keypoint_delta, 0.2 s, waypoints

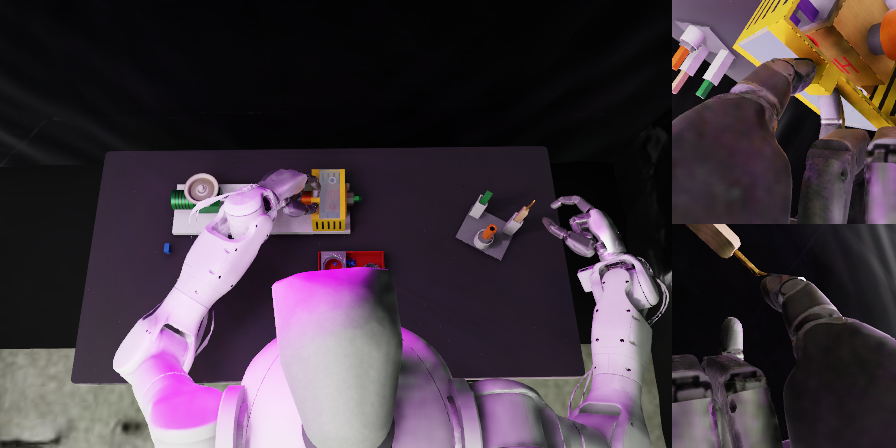R 474 1084 426, -74 45 50, -55 2 -84, 28, tips -50 -75 200, -47 -111 199, -28 -77 98, -6 -78 91, 12 -85 82. L -45 1148 484, 51 86 -1, 0 1 100, 11, tips -43 87 192, -43 105 192, -26 79 99, -6 81 93, 13 86 83. Camera 1262, 0 94 35, 100 0 0

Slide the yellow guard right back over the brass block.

R500500500502500504497500496t500500500i500500500l500500500 L508500501500500496500500505t500500500m500500500r500500500l500500500
